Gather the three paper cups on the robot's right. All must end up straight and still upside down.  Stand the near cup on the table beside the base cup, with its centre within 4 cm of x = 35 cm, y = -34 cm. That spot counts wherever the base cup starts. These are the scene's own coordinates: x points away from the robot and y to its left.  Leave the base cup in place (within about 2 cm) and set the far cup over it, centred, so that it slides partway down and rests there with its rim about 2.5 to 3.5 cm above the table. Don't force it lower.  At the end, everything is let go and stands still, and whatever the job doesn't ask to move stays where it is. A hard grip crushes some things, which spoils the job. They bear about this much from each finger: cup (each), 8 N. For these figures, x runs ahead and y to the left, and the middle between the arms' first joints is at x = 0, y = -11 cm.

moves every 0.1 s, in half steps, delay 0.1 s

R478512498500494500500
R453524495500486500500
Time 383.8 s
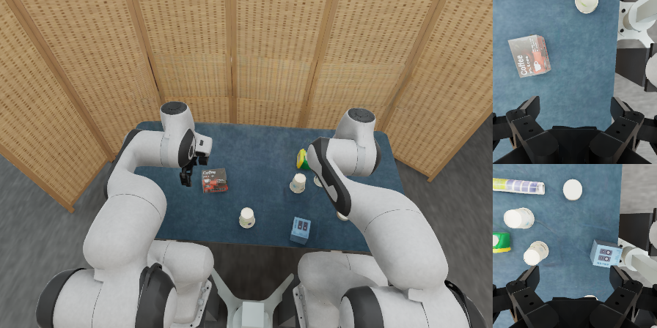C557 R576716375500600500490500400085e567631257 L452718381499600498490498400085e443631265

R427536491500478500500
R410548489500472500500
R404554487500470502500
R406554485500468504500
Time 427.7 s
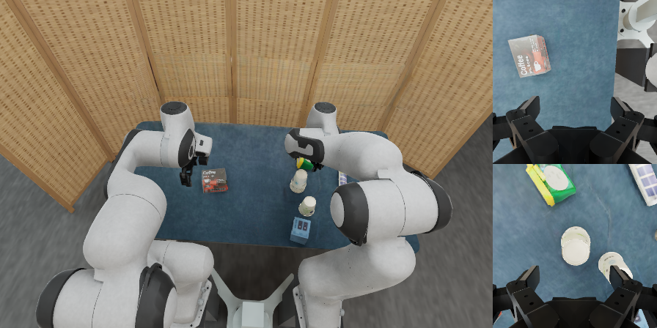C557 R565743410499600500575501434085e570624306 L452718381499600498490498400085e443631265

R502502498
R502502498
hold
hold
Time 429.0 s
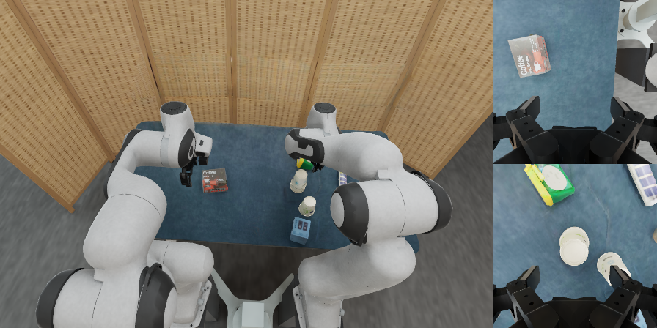C557 R565744410500600500575500434085e570624306 L452718381499600498490498400085e443631265

hold
hold
hold
hold
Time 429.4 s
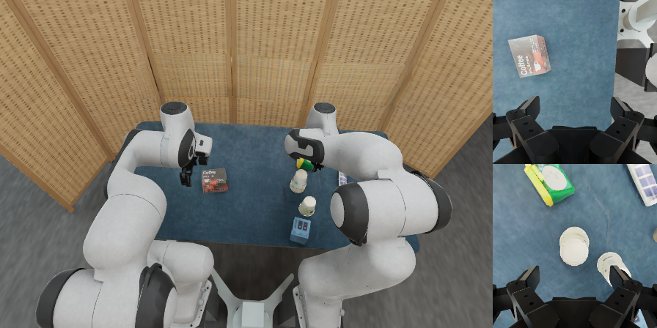C557 R565744410500600500575500434085e570624306 L452718381499600498490498400085e443631265

hold
hold
hold
hold
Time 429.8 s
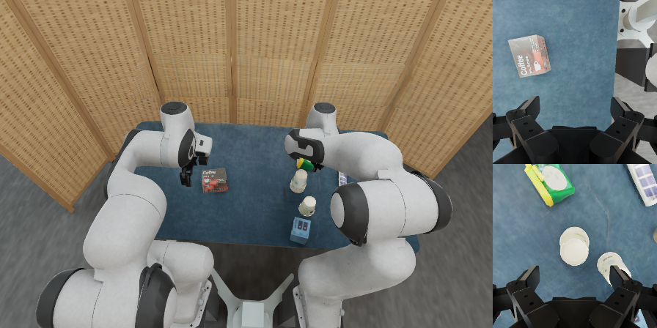C557 R565744410500600500575500434085e570624306 L452718381499600498490498400085e443631265

done
